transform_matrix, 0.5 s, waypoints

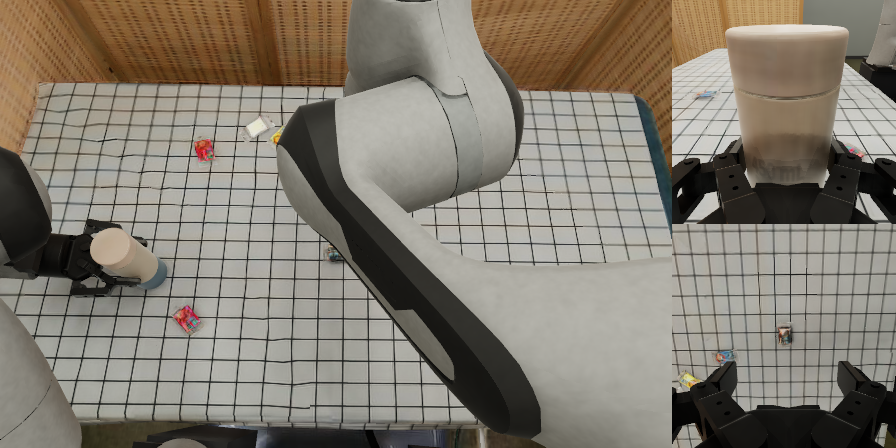R 430 -23 308, -1 0 -100, -100 -8 1, 85. L 352 378 84, 8 -96 -26, -100 -8 0, 60. Camera 157 5 861, 36 3 -93, 9 -100 0
right matrix: 0.077 -0.997 -0.009 0.430 -0.997 -0.077 0.004 -0.023 -0.005 0.009 -1.000 0.308; gripper: 0.085
left matrix: 0.019 -0.997 0.075 0.352 -0.257 -0.078 -0.963 0.378 0.966 -0.001 -0.257 0.084; gripper: 0.060

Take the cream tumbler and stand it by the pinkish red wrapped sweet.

right matrix: 0.071 -0.997 0.003 0.431 -0.997 -0.071 -0.002 -0.022 0.002 -0.003 -1.000 0.308
left matrix: 0.023 -0.997 0.079 0.352 -0.260 -0.082 -0.962 0.378 0.965 0.002 -0.261 0.081; gripper: 0.085
